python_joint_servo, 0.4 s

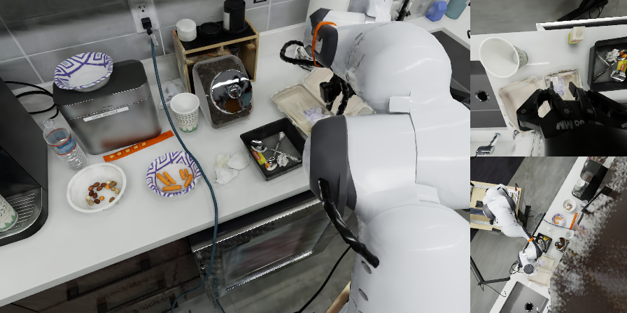R joints -37 33 -20 -82 11 114 -33, 430 -566 122, -3 -2 -100, 43 90 -3, 45. Camera 166 107 758, 42 -41 -81, -69 -72 0
arm.servo_j([-0.648, 0.580, -0.348, -1.429, 0.188, 1.993, -0.583])
arm.gripper.move(0.045)

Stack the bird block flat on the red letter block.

arm.servo_j([-0.704, 0.683, -0.303, -1.285, 0.213, 1.950, -0.747])
